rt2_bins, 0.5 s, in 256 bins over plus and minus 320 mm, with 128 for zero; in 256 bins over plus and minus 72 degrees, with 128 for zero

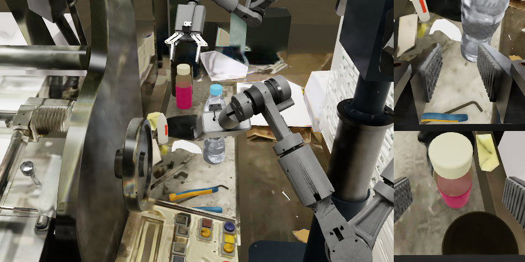R 497 -252 151, 9 66 -74, 99 -15 -1, 79. L 394 204 154, 17 -72 -67, -97 -23 0, 34. Camera 381 1021 699, 5 -84 -55, -100 -6 0

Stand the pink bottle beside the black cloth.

0 128 135 120 128 127 128 0 128 128 128 128 128 128 143
